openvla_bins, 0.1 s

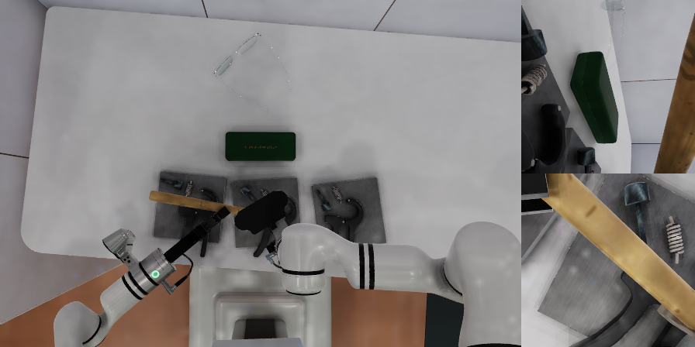R 54 141 828, 0 6 100, 86 -50 3, 0. L -76 81 758, 75 -61 23, 17 -15 -97, 23. Camera 868, 0 -6 -100

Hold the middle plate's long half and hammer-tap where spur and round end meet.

128 128 128 128 128 128 0 128 127 130 129 128 128 0
